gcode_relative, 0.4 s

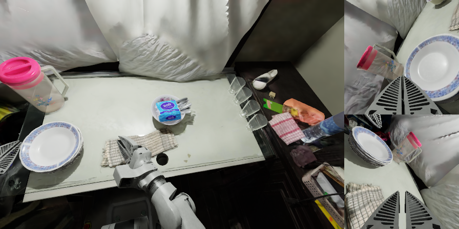R 448 -37 141, 80 45 -39, 57 -37 73, 14. L 479 325 139, 88 -25 -41, -48 -44 -76, 2. Base. Camera 223 -117 729, 47 -21 -86, -18 -97 14

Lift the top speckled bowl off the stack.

T1 G91 G1 X-14.9 Y43.8 Z-4.1 A-10.8 B-2.0 C11.6 S15.2
T2 G91 G1 X-8.1 Y18.1 Z-9.4 A11.4 B-0.7 C-9.2 S2.3
